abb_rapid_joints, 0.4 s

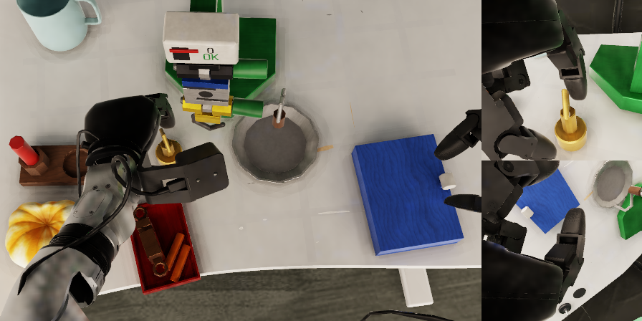R joints 16 -39 -21 -39 -6 39 35, 224 -195 185, 7 71 -70, 99 -10 0, 39, tips 2 58 132, 0 107 127, -44 44 62. L joints -42 29 -63 40 8 11 19, 368 102 42, 9 -17 -98, -95 28 -14, 51, tips 14 -50 132, 13 -109 135, -33 -36 59. Camera 65 55 777, 34 -6 -94, -18 -98 0
T_ROB_R: MoveAbsJ [16.4,-38.7,-20.8,-39.2,-6.4,39.1,34.6], vmax, fine, tool0;
T_ROB_R: g_MoveTo 38.6;
T_ROB_R: Set_thumb [1.9,58.1,132.3];
T_ROB_R: Set_index [-0.2,107.1,127.3];
T_ROB_R: Set_middle [-43.6,44.4,62.2];
T_ROB_L: MoveAbsJ [-41.6,29.5,-62.8,40.4,8.0,11.3,18.7], vmax, fine, tool0;
T_ROB_L: g_MoveTo 51.3;
T_ROB_L: Set_thumb [13.5,-49.8,132.4];
T_ROB_L: Set_index [12.6,-108.9,135.1];
T_ROB_L: Set_middle [-32.7,-36.3,58.9];

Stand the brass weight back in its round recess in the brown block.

T_ROB_R: g_MoveTo 44.2;
T_ROB_R: Set_thumb [2.0,58.7,132.2];
T_ROB_R: Set_index [-0.1,106.7,127.3];
T_ROB_R: Set_middle [-43.6,44.4,62.0];
T_ROB_L: MoveAbsJ [-41.6,28.3,-62.7,42.2,8.2,10.9,19.3], vmax, fine, tool0;
T_ROB_L: g_MoveTo 49.9;
T_ROB_L: Set_thumb [13.7,-50.6,132.3];
T_ROB_L: Set_index [12.8,-108.1,135.0];
